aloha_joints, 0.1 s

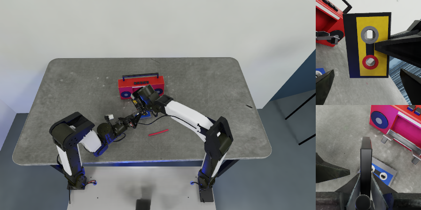R joints 46 97 80 -33 3 1, 331 19 175, 46 42 -78, 68 -73 1, 12. L joints -37 105 16 89 8 -48, 297 42 139, 70 -71 -2, -45 -47 76, 87. Camera -199 -42 981, 56 -3 -83, -1 -100 3
[-0.652, 1.826, 0.274, 1.557, 0.145, -0.836, 0.98, 0.809, 1.694, 1.390, -0.577, 0.055, 0.015, 0.14]

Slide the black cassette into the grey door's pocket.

[-0.649, 1.722, 0.230, 1.403, 0.042, -0.736, 1.00, 0.796, 1.737, 1.450, -0.613, 0.067, -0.128, 0.00]
